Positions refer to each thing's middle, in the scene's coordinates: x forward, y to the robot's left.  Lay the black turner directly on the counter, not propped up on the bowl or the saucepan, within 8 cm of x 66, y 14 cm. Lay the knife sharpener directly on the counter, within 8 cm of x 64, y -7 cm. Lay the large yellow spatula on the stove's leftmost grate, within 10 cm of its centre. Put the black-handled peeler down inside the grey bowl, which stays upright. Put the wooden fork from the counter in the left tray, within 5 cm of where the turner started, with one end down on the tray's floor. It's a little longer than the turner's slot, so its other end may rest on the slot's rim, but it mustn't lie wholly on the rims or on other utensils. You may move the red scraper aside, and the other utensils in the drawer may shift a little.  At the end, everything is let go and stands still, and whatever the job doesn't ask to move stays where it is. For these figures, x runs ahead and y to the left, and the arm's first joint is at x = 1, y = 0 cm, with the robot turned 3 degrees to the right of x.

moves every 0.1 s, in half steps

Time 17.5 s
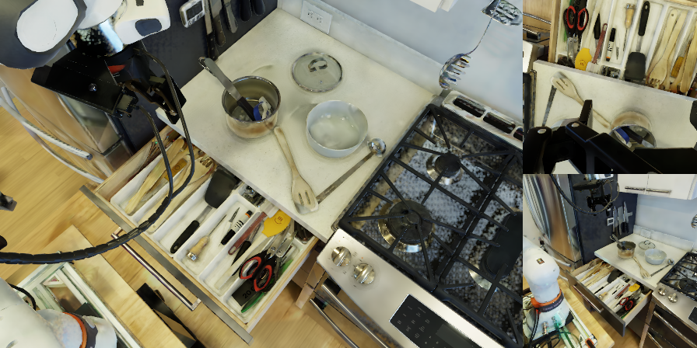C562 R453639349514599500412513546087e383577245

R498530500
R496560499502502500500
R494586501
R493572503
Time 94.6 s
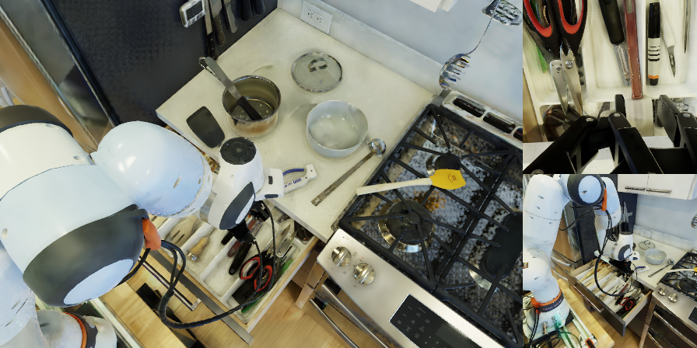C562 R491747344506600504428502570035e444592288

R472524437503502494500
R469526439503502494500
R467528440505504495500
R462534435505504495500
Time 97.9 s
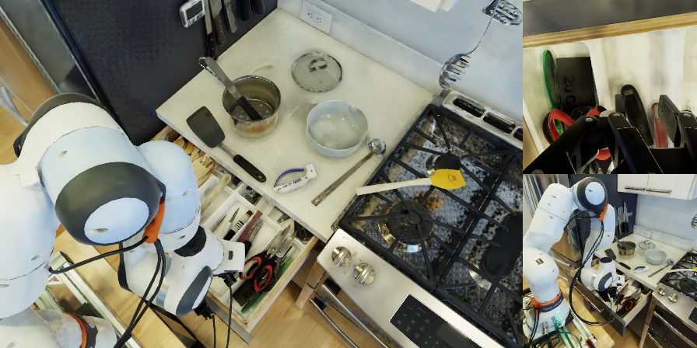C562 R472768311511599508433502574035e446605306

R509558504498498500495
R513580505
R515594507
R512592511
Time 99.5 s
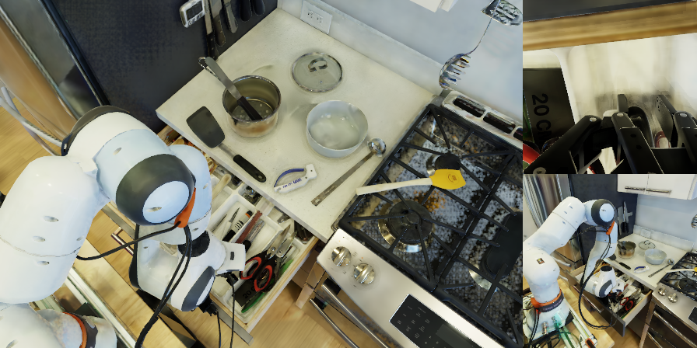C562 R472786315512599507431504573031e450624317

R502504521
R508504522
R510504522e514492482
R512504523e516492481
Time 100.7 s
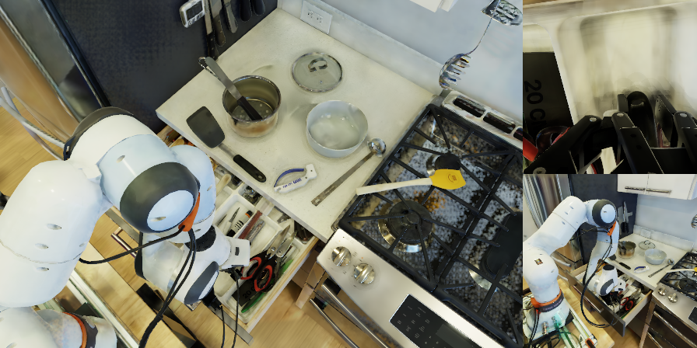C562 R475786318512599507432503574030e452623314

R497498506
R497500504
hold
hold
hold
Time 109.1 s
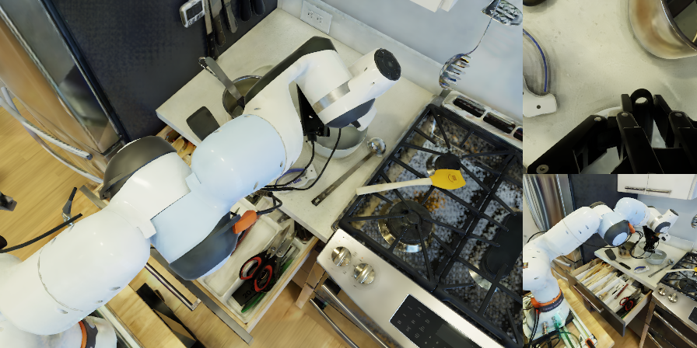C562 R528718401468591526490469595024e466630302

R507554516
R505552515
R503552515
R501552515
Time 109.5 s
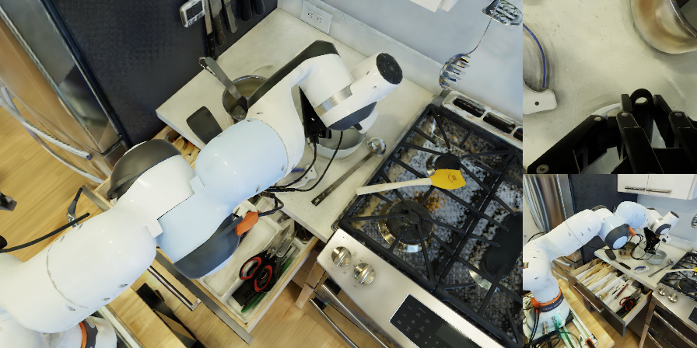C562 R530721401468591526491469595024e466635303

R499552514
R499552514
R498546512
R496542511
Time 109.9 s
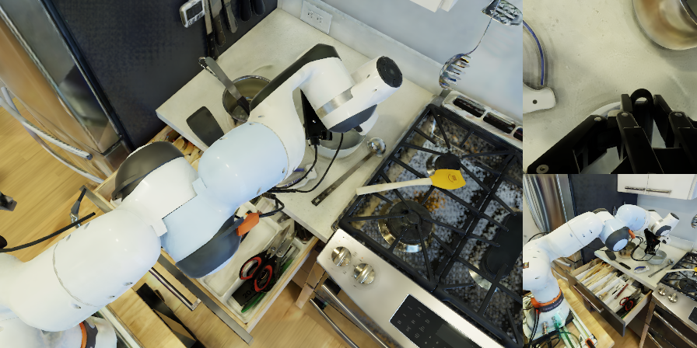C562 R531723402468591526491469595024e467638304

R494536511
R494534509
R492532509
R492532509498498500516
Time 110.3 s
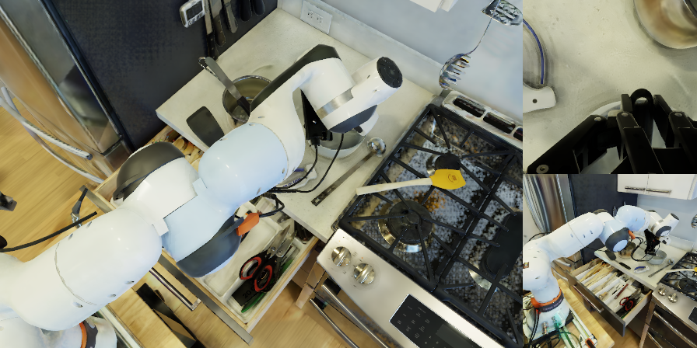C562 R531725402468591526491470595024e467639305

R492530511498498500516
R494522509500498500516
R499510506502500500510
hold
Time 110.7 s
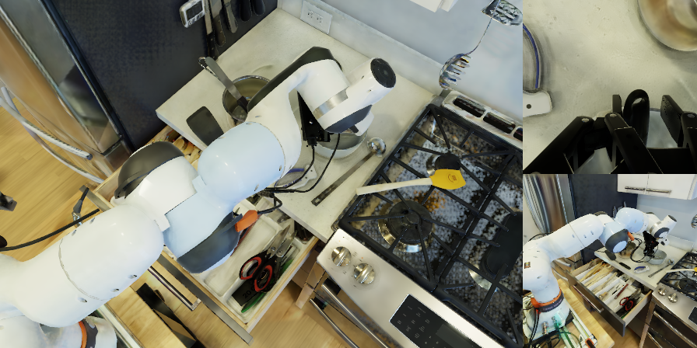C562 R530728403468592524490471595040e466642307

R504496499
R502494498
hold
hold
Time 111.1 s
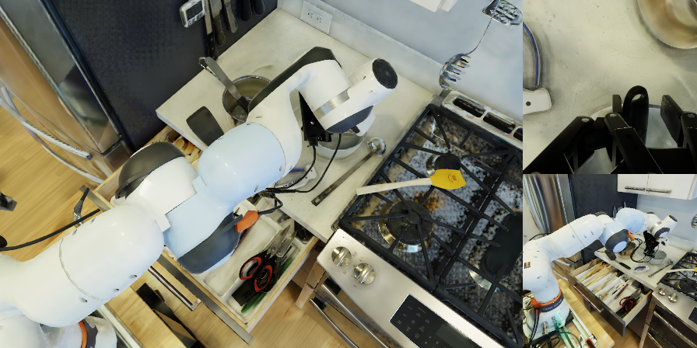C562 R531728403468591525490470595040e466642306

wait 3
R496500499
R496500499
R496500499
hold
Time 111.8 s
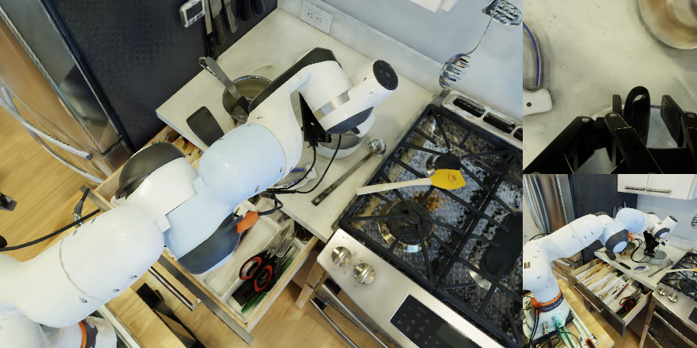C562 R531728403468591525490470595040e466642306

hold
R500496502
R500496502
R500496502
hold
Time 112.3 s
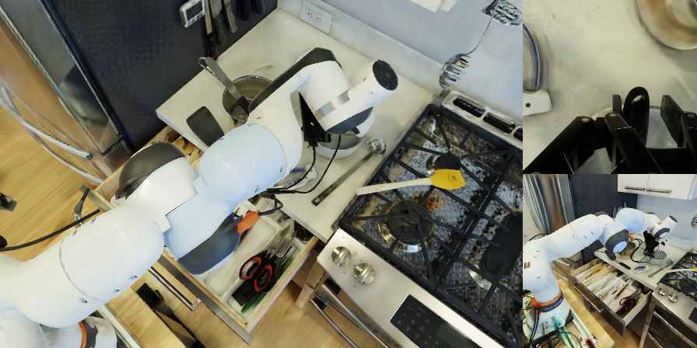C562 R531728403468591526490470595040e466642306

hold
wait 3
R505476493
R513452486
R502416482
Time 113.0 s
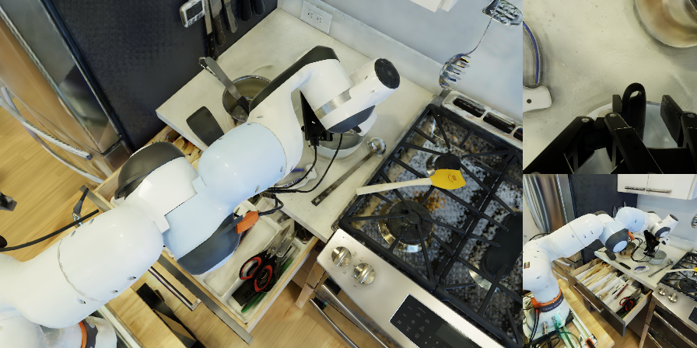C562 R531726403469591526490469595040e466641306

R486390479
R463372479495498503500
R447364477493498505500
R453402479493500505500
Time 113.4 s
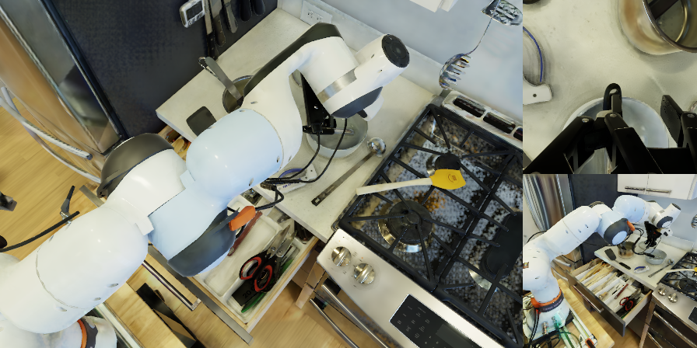C562 R531709402470591527489468594040e465630303

R465446481493502505500
R477484481493504505500
R485506485495504507500
R492510490495504505500
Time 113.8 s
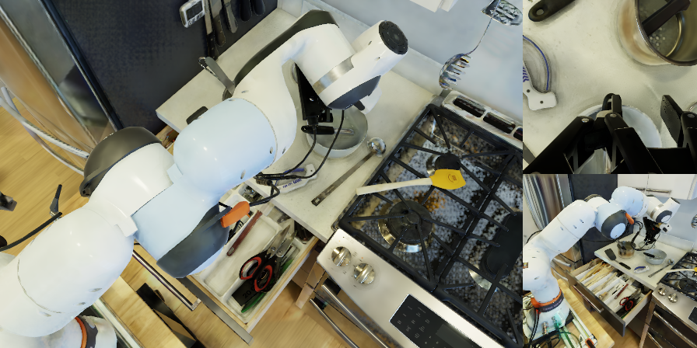C562 R527702400469592525488470594040e463622300

R495504495497504506500
hold
R498496502
R500496502
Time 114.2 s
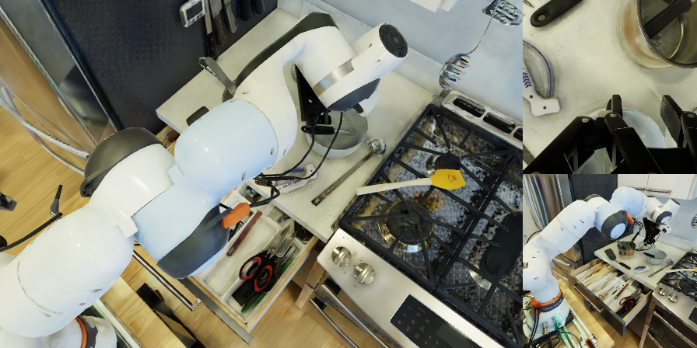C562 R526703399468591525490471595040e463622300

R502496502
R504496503
R503496505
R503500505
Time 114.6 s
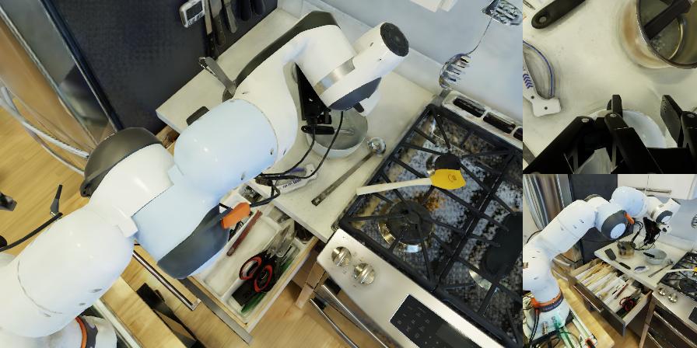C562 R526702399467591525490471595040e463622300

R503502505
R501504504
R501506504
R501506504
R501506504
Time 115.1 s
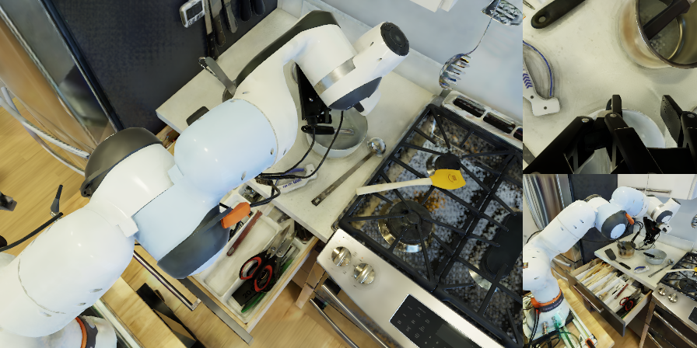C562 R526702399467591525490471595040e463622300

R502504502
hold
hold
hold
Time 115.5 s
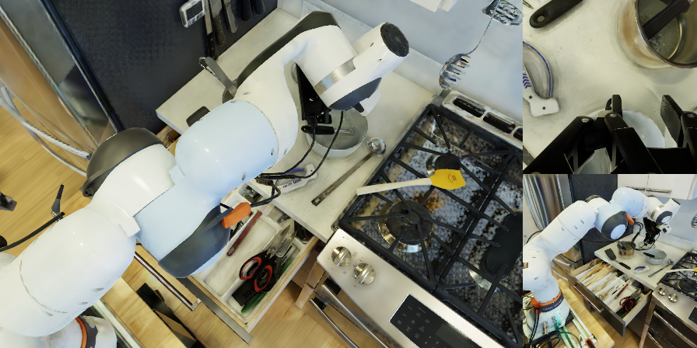C562 R526703400467591525490470595040e463623301

hold
hold
hold
hold
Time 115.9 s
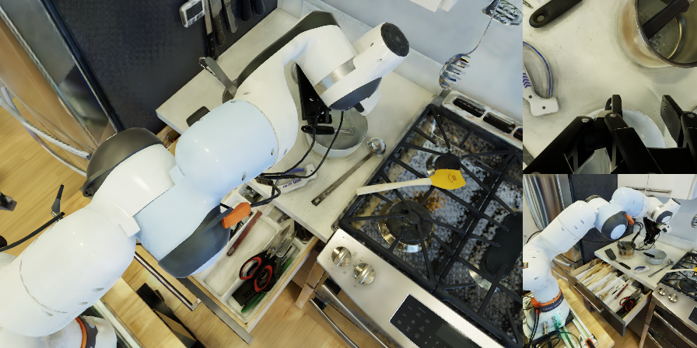C562 R526703400467591525490470595040e463623301

hold
hold
hold
hold
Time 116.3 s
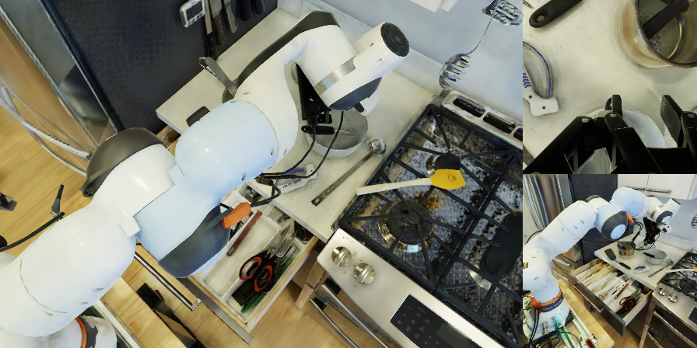C562 R526703400467591525490470595040e463623301

hold
hold
hold
hold
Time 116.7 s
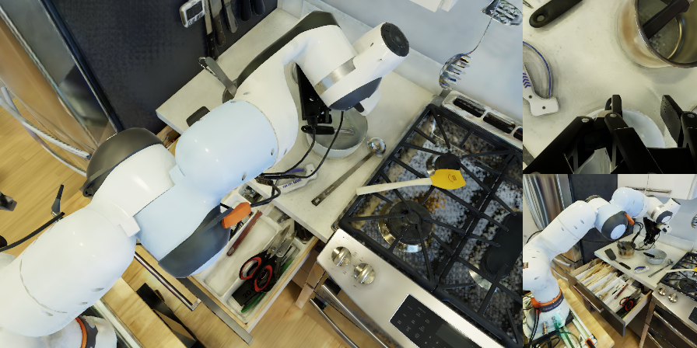C562 R526703400467591525490470595040e463623301

done
